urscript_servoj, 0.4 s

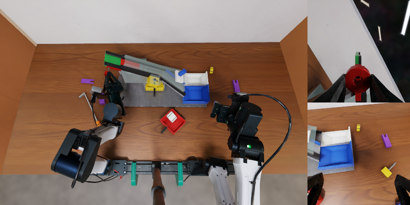R joints -10 46 46 -41 0 0, 258 -295 237, 75 -13 -65, -18 -98 0, 96. L joints -19 92 24 80 -36 -55, 393 218 248, 94 30 18, -1 -50 87, 33. Camera 49 9 891, 32 1 -95, 0 -100 -1
servoj([-0.1802, 0.7961, 0.8050, -0.7222, -0.0077, 0.0017]) # right
rq_move(0) # right
servoj([-0.3260, 1.6025, 0.4197, 1.3998, -0.6209, -0.9516]) # left
rq_move(168) # left

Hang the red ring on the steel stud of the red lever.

servoj([-0.3192, 1.6133, 0.4293, 1.3959, -0.6081, -0.9512]) # left
rq_move(255) # left
